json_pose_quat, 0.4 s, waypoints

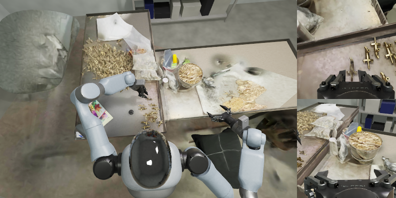R 305 -441 260, 75 33 -58, 41 -91 1, 103. L 502 -1 68, -8 -41 -91, -98 20 0, 29. Camera 17 -1 1219, 37 -1 -93, -5 -100 -1
{"right": {"position": [0.305, -0.441, 0.260], "rotation": [0.092, -0.869, -0.187, -0.449], "gripper": 0.103}, "left": {"position": [0.502, -0.001, 0.068], "rotation": [0.165, 0.617, -0.757, 0.137], "gripper": 0.029}}

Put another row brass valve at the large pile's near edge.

{"left": {"position": [0.495, -0.025, 0.016], "gripper": 0.030}}
